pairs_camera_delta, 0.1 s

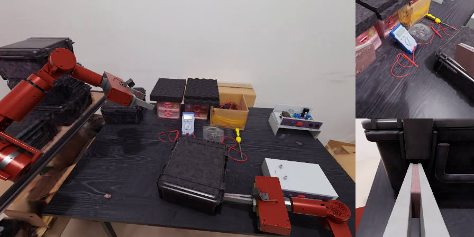R 168 268 580, -94 3 34, 26 -55 79, 0. L -127 -70 684, 71 28 64, 46 51 -73, 93. Base. Head 0 35. Camera 623, 0 -81 -59

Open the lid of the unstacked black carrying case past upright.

R: position x=-5 y=-2 z=+1 rotation rx=+0.3 ry=-0.3 rz=-0.3 | L: position x=+1 y=+1 z=+0 rotation rx=-0.1 ry=+0.1 rz=+0.1 grip=+1 | base forward=+0 left=+0 turn_left=+0.0 | head pan=+0.0 tilt=-0.1
